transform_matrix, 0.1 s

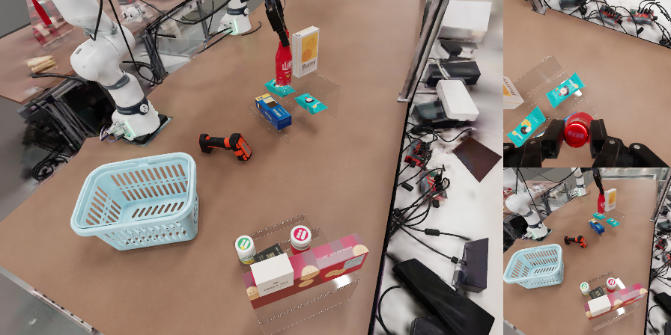R 607 132 390, 29 11 -95, 35 -94 -1, 28. Camera 887 -608 738, -36 56 -75, 90 41 -12
matrix: 0.891 0.350 0.289 0.607 0.331 -0.937 0.115 0.132 0.311 -0.007 -0.950 0.390; gripper: 0.028

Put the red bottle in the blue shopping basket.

matrix: 0.877 0.359 0.320 0.580 0.337 -0.933 0.121 0.083 0.343 0.002 -0.939 0.390; gripper: 0.000
